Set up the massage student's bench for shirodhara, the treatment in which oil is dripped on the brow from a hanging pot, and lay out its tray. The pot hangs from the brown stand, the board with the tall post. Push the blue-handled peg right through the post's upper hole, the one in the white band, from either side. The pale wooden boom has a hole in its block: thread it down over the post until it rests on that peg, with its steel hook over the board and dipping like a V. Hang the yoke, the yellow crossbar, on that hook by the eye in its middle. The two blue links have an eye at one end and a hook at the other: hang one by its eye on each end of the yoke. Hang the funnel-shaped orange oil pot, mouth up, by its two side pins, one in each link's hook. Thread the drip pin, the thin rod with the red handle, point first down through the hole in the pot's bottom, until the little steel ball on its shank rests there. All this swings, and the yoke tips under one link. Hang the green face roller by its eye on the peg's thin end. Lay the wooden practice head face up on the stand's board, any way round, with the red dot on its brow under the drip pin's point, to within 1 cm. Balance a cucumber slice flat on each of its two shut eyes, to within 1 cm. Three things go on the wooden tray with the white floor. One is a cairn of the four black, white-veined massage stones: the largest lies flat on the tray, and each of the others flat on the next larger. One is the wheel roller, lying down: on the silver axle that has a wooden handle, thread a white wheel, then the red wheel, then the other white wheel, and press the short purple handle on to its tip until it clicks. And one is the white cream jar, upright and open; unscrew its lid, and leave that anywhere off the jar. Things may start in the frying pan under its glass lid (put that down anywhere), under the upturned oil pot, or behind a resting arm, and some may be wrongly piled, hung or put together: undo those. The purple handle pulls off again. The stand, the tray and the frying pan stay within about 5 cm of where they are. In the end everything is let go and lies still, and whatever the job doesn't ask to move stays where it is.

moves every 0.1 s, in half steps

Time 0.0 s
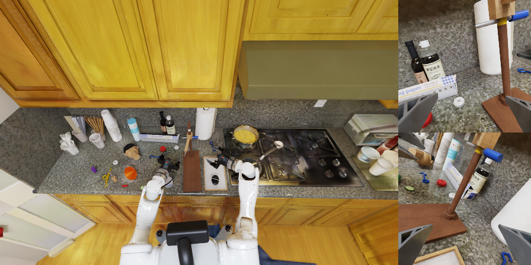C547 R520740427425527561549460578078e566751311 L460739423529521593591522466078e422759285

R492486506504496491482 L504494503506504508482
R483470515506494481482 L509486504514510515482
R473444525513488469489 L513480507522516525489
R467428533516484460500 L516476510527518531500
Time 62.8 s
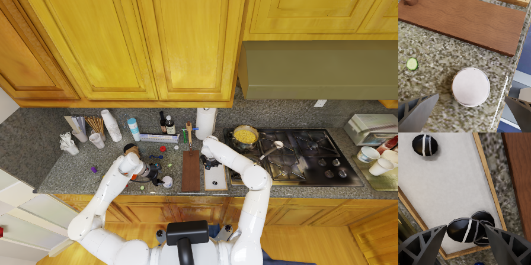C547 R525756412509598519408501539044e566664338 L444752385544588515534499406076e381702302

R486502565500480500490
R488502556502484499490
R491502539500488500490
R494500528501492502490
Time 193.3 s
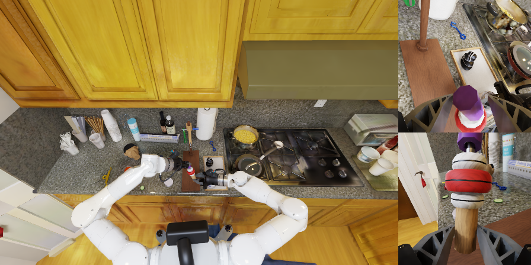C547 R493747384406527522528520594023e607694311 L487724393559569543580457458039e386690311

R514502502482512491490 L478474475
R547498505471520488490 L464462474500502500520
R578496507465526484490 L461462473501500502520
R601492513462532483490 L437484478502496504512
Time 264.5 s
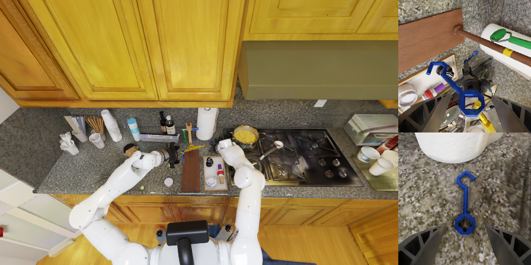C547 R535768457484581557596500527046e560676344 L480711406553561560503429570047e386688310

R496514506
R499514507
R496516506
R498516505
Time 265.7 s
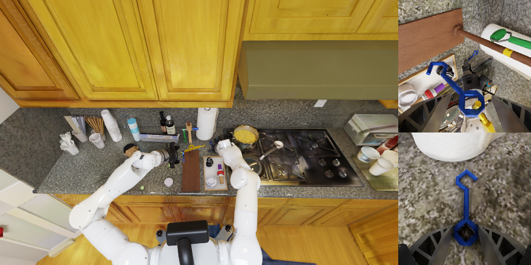C547 R533772460484580557596500527027e557682345 L480711406553561560503429570047e386688310

R501502497
R504502498
R504502498
hold
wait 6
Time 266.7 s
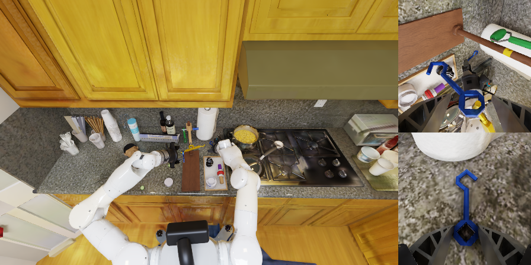C547 R533772460484580557596500527027e558681345 L480711406553561560503429570047e385688310

R502478499 L486486487500500500512
R499454498 L475472473500500500512
R494428496505492497490 L464464465501494497507
R489416492511482495490 L458466463502490495500
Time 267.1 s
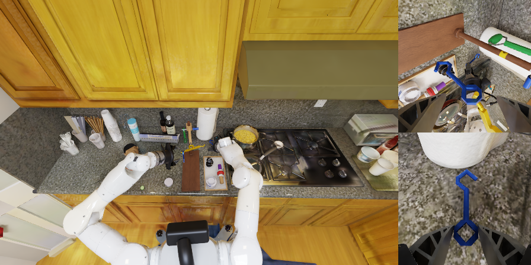C547 R533765458483581557595498531027e560675343 L474706401552560561499429570058e382688304

R483422480519466488490 L451490480497474486500
R475430470523454484490 L447512498495458478500
R474440457522450482490e548444462 L446532501492454475500
R475436461525450483490e548454462 L447534498491454473500
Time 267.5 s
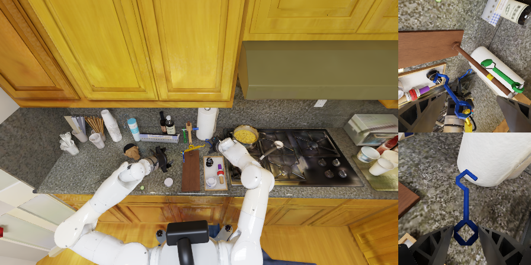C547 R528753452473574562579480558027e566663337 L462707401541554573466435568058e378691295

R474434462524448485490 L449532502491454473500
R477438460523448484490 L451532501492456475500
R484438461525450483490 L455530501493460479500
R489440461525450483490 L458528501494464480500
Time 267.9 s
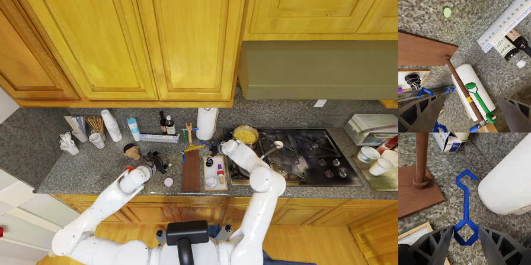C547 R523742444458568561549461578027e573656330 L452713402527552581436447555058e376696289

R498440461525450483490e538480465 L460526500493464479500e497502486
R505442461525450483490e539488466 L456526502493464479500e496496488
R510442463524450485490 L456526502493464481500
R515442463523450484490 L456528502492462480500
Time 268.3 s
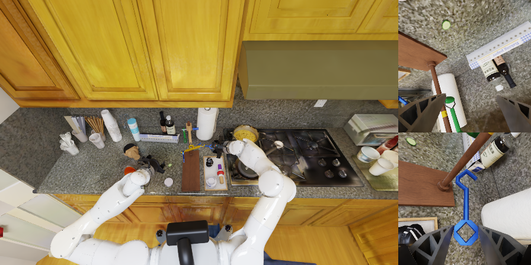C547 R524732435445564553512443582027e579653324 L442718403512553584415461536058e375696288

R521442467525450483490 L456528502493460477500
R519442468528450484490 L454528503494458476500
R519446468528454481490e524500481 L451530505493456474500
R516448469527456479490e524500481 L448534504491454473500
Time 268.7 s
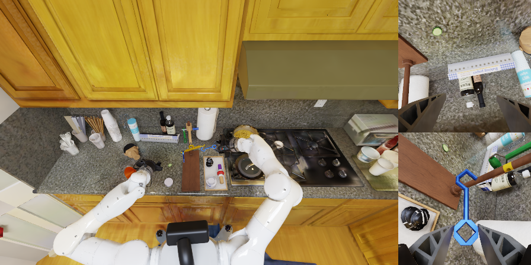C547 R527722427436564543476431568027e583652320 L431723403495556582402480507058e376698290

R505442470532456479490 L442536505490450471500
R502446474536458477490 L442536505492450471500
R494448471536460475490 L442536505492450471500
R488450472538462474490e529500469 L442538505490450471500
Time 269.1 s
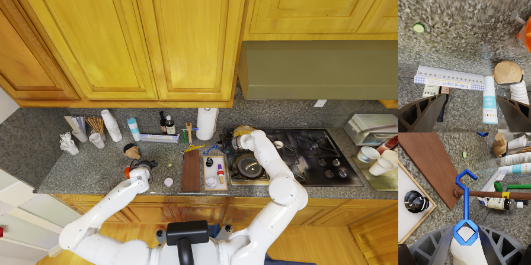C547 R528714421437567539445426538027e586650316 L418730404478564573404500471058e378700294

R483450471539462475490e537508467 L443536507490450471500
R483450471538462478490 L443532507492450471500e508492525
R482456469539462475490 L442532505492450471500e509486522
R480456470539462475490 L437530505493450472500
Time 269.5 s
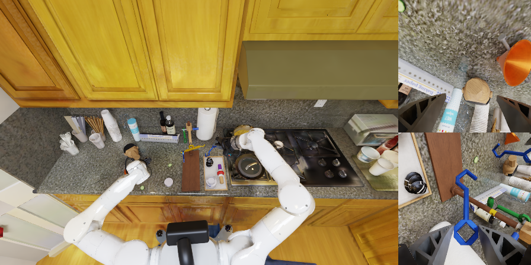C547 R526707416439568541426433501027e592652310 L405737405469575559423516438058e380699300

R478458466537460476490 L440532506493450472500
R478460466537460476490 L442532505493450472500
R479464468537460476490 L449528506493454474500
R477468469535458475490 L452522507493460477500e508478520
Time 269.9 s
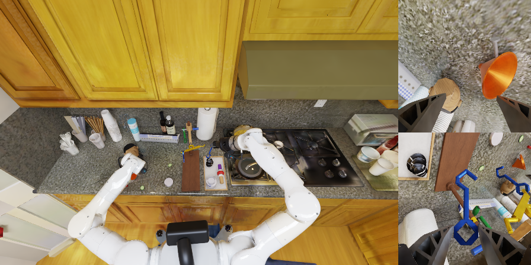C547 R523700410440568542420453463027e597655307 L394744405467584543453525415058e382699304

R477474473533456476490 L460518505494468483500
R480478479531456477490 L467514506497474486500
R484484486527454479490 L482512505497482490500
R484486495527452479490e475478513 L488506504499488494500
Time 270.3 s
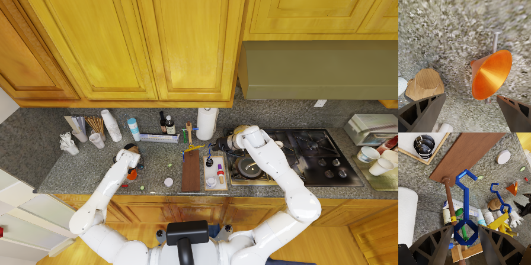C547 R519696407438569538433478429027e597657308 L388747406468588535470526408058e383697306

R486492503525452478490e461464520 L497502504e501478502
R490496503521454476490 Le497474499
R490492507519458479490 L496498500
R492498506515464481490
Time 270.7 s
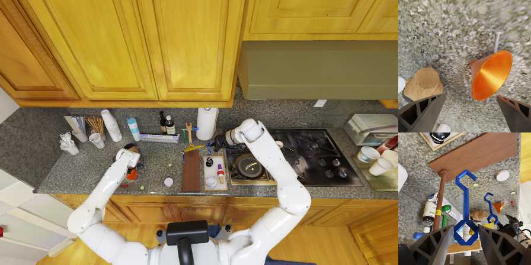C547 R517694408437572529458499409027e590651313 L388747406468588534472526408058e383693306

R493500508512470485490
R492498506511476487490
R496500505507484492490 Le499476498
R496500500504488494490 Le499472498
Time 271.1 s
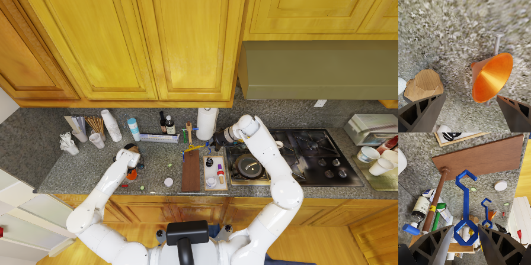C547 R516694409438575524473509404027e585650317 L388747406469588535472526408058e383692306

R498500501503494496490 L496496500
hold
hold
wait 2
R495496498498500496490
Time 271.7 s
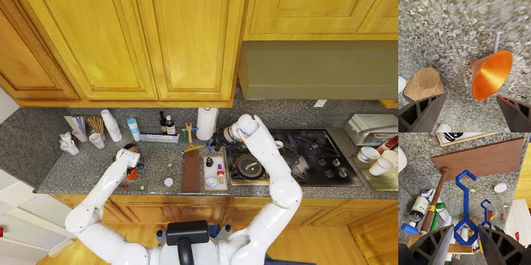C547 R516694409439576524474509404027e584649317 L388747406468588535472526408058e383690306

R493494499499502494490
R486498498
R483504498500500496490
R480512497
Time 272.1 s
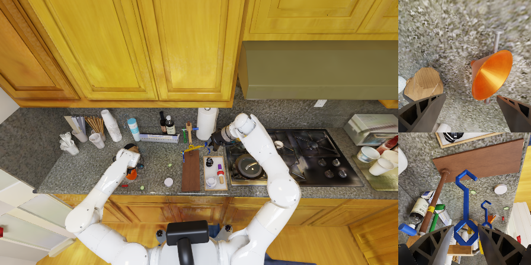C547 R514694409442578524474510404027e582648318 L388747406468588535472526408058e383690306

R480514497
R482518496
R484516495
R487516496497498504490
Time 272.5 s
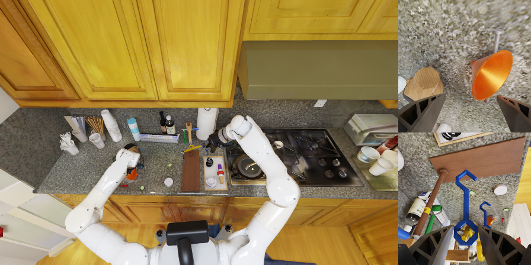C547 R511697408442578524475510404027e582649318 L388747406468588535472526408058e383690306

R487518497
R492518497498498505490
R492514497497496508490
R497510499498494510490
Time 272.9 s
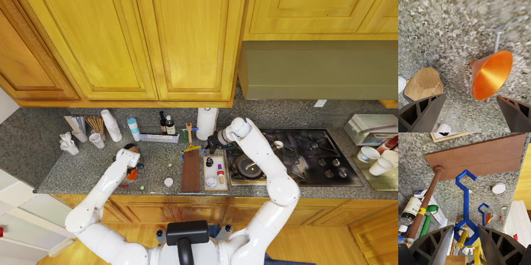C547 R509700408439576521477509403027e583651319 L388747406468588535472526408059e383690306

R497508499498494510490
R497506499496496509490
R497506499496496509490
R498506501497494508490
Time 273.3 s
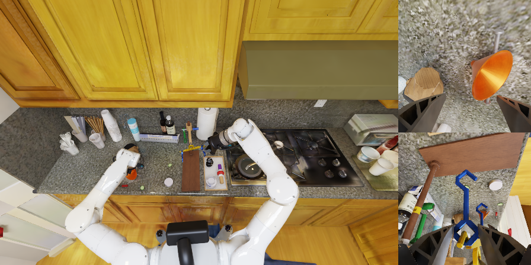C547 R509702408434573518480506402027e584653321 L388747406468588535472526408059e383690306

R497506499497494508490
R498506501497496508490
R497506499497496508490
R499504498498496510490
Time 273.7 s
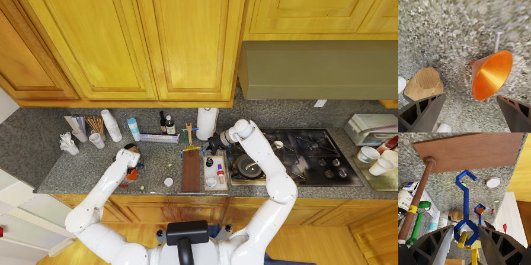C547 R508703408429569515484504401027e584656323 L388747406468588535472526408059e383690306

R497504499497494511490
R498506501496494509490
R496508502497496508490
R495506498497496508490
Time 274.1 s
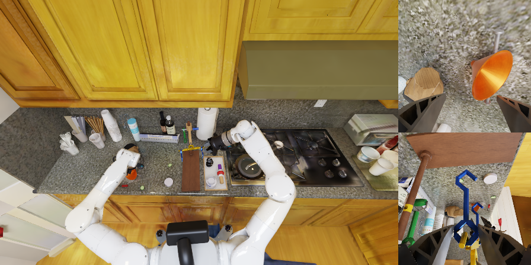C547 R508704408425565511487502401027e584658324 L388747406468588535472526408059e383690306

R496504497497494508490
R497504499497494508490
R496506502497496508490
R496506500496496506490
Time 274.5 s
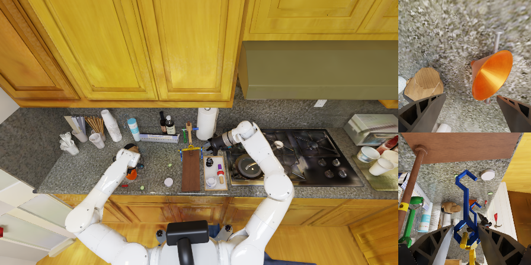C547 R507705408422562508490501400027e584661326 L388747406468588535472526408059e383690306

R497504499496496506490
R497502499500498504526
R497500499499500503526
R497498499498500501522
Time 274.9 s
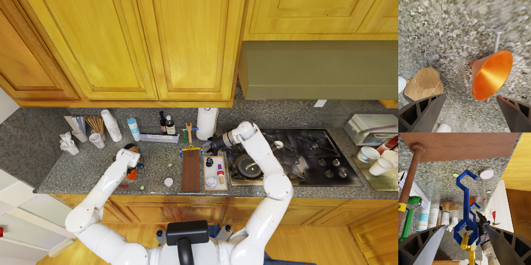C547 R507706408420560506492499400050e584662327 L388747406468588535472526408059e383690306

hold
hold
hold
hold
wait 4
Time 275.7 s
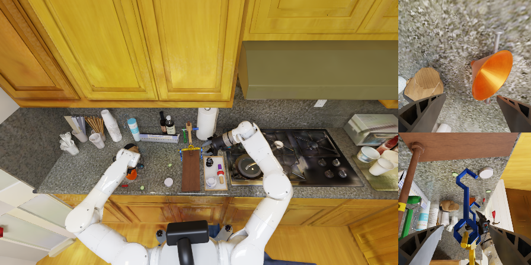C547 R507706408420560506492499400052e584662327 L388747406468588535472526408059e383690306

L490518503502498499460
L483532506504496498460
L480530501502496499472
L483524502500496500492
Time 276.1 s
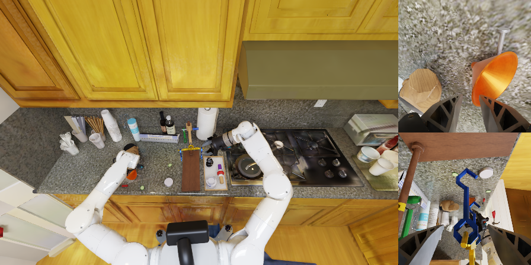C547 R507706408420560506492499400052e584662327 L386751407469588536473529408019e382691305

L485524506e500492500
L485526506e501490502
L489512501
L492510502
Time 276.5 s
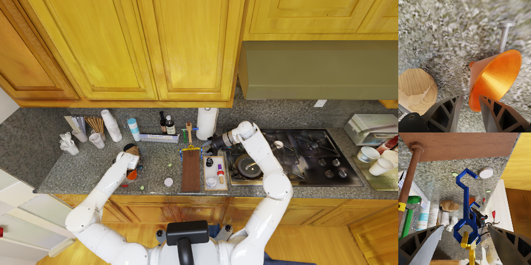C547 R507706408420560506492499400052e584662327 L384755408468588536474528408019e382690305

L496512505
L495516503
L495514503
L495514503
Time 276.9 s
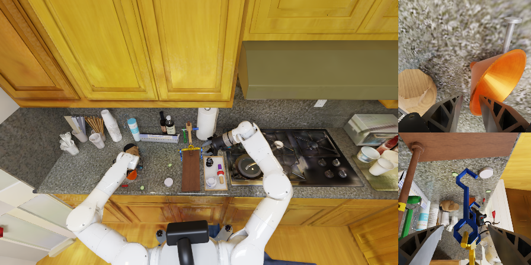C547 R507706408420560506492499400052e584662327 L383757409468588536474529408019e383691306

L495514503
L496510500500500500481e500490500
L497506499500500500481e500488500
L496500500500500500492
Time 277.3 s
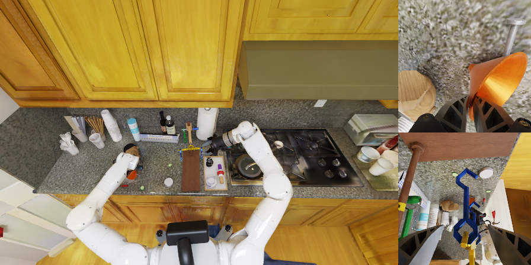C547 R507706408420560506492499400052e584662327 L383758410469588536474529408003e383690306

hold
hold
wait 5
R517488498 L499480498
R535476498 L499458498
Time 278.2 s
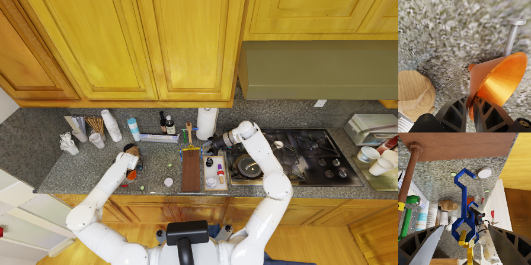C547 R508704407420560505493498400052e584662327 L383757409469588535474528408003e383689306

R549468499 L502432499502504504498
R555470501 L506420499503510505498
R563486497 L516412487503526514498
R571500495 L525408478505538522498
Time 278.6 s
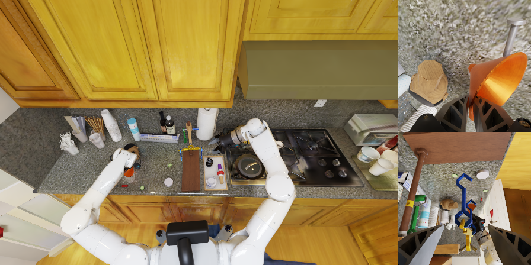C547 R519700406420559505493498400052e586662325 L385743407467586540460526412003e381685302

R569512494 L540412473506546524498
R560516494 L549418473504548525498e482478453
R542516494 L561430471505548527498e486480460
R531514495 L572442470505548527498
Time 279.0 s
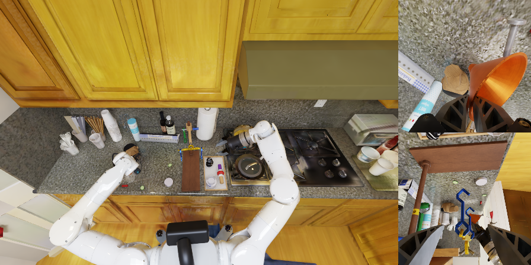C547 R528702405420559505492499400052e590663323 L395729401469579552429517431003e378682294

R517508498 L586458467505550527498
R509504500 L594464469505550527498
R504502500 L602466470505550527498
R504502500 L603466469505548527498
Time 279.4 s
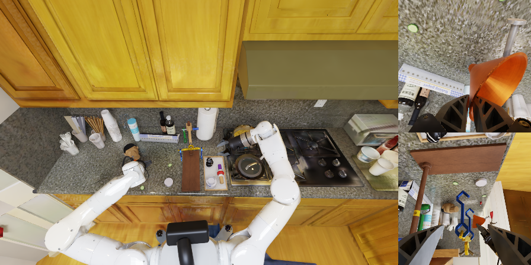C547 R530703405420559506492499400052e590664323 L414723395475573563408503461003e377681291

R503502501 L603468469505548527498
R503502501 L604468471505550527498
R503504501 L604468471505550527498
R502504499 L603466469505550527498
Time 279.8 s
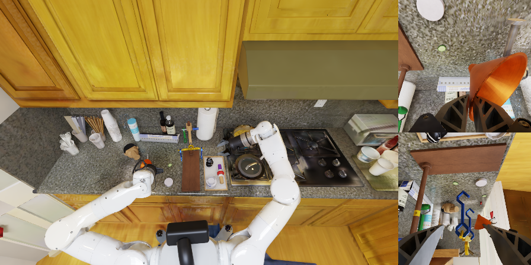C547 R530703405420559506492499400052e590664323 L435719388486569571401485494003e378678293

L605468468505550527498e514464513
L603468469506548524498e517458516
R503502501 L601470468505548527498
R503502501 L601472468505548527498
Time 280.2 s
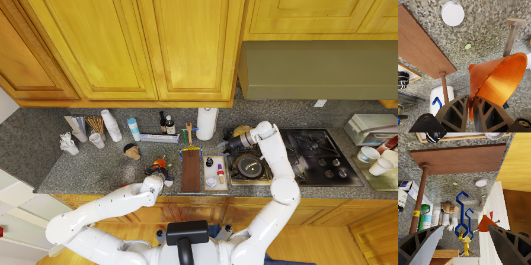C547 R530703405420559505492499400052e590664323 L456714382499566575410468528003e382672297

L602472470506548524498
L596472473506548524498
L587476480506546524498
Re496490497 L580480486505542522498e528470524
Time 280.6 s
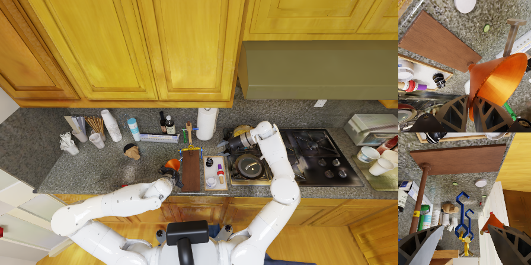C547 R530703405420560506492499400052e590664323 L475711376513566574431453555003e387666303

Re496488497 L571492493506538520498e524478526
L561498500506538520498
R497496499 L548510507503534519498
L537514515502530517498
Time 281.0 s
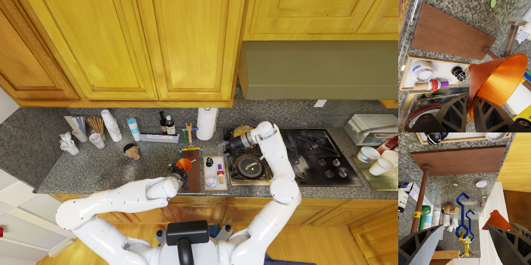C547 R531703405420560506492499400052e590663322 L487712376524567570455444570003e391661306

L528518519504528516498
L525522523503526514498
L523526522501526515498e517488511
L522530525501524515498e520478508
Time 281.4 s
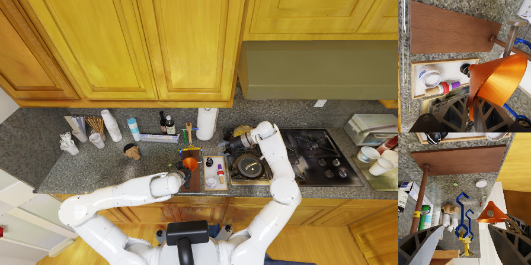C547 R530703405420560506492499400052e590662322 L492717379530570565473440576003e394659307

L515524528502520512498
L512524528503520510498
L509516522504514507498
L507514514501510506498e523462493
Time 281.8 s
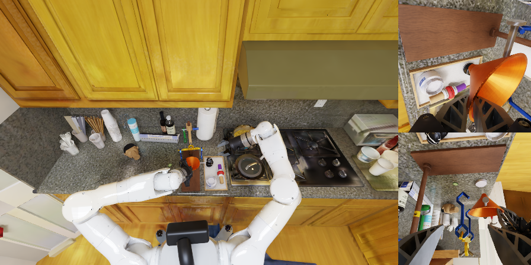C547 R530703405420560506492499400052e590662322 L495723384534572561489438578003e397656309

L506504508502506504498e519464488
L496494509
L500494504
L502494504
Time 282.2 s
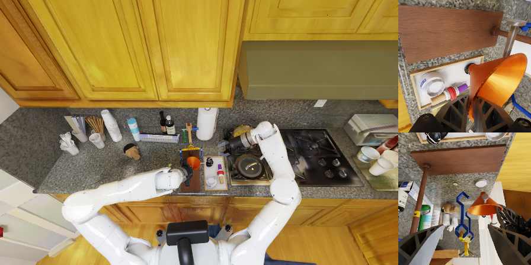C547 R530703405420560506492499400052e590662322 L495723384533572561491438578003e399652308

L501494502
L501494502
L502494504
L502494504
L504494503
L504494503
L502494504
L502494504
L501494502
L503494501
L504494503
L502494504
L502494504
L502494504
L502494504
L504494503
L503494501
L503496501
L503496501
L503496501
L503496501
L498492505501498497498
L496490509500496496498
L495492516
L498496521e512480494
L497500524e517476494
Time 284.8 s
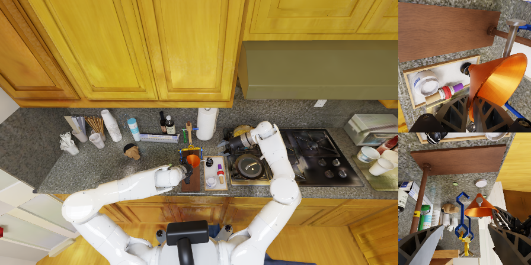C547 R530703405420560506492499400052e590662322 L495722388534571562489438578003e400651307

L493502526
L493502526
L497502524
L498506523
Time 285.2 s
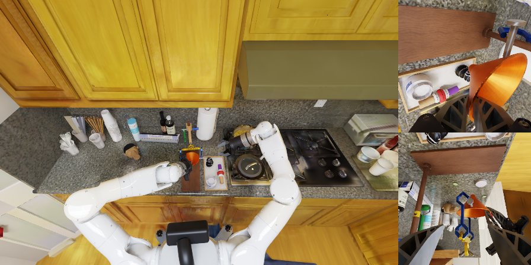C547 R530703405420560506492499400052e590662322 L494722393534571562488438577003e402649308

L499508521e513490504
L497506513e512490501
L496506509
L498510510
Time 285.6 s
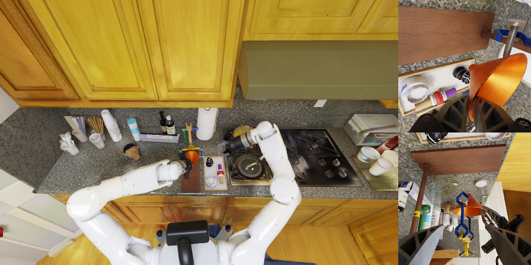C547 R530703405420560506492499400052e590662322 L493723395534571562488438577003e403649309

L500514509
L499514507
L499516503
L500510500
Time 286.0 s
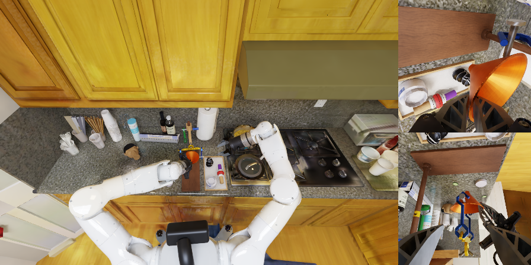C547 R530703405420560506492499400052e590662322 L493726397534571562488438577003e404649310

L502506499498500501526
L502502499500500500526
L500502500500500500519
hold
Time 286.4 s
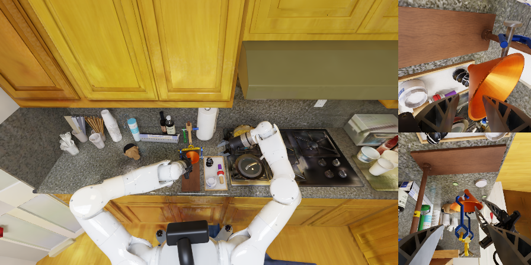C547 R530703405420560506492499400052e590662322 L493726397533571562488438577027e404649310

hold
hold
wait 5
L492484484
L484468470
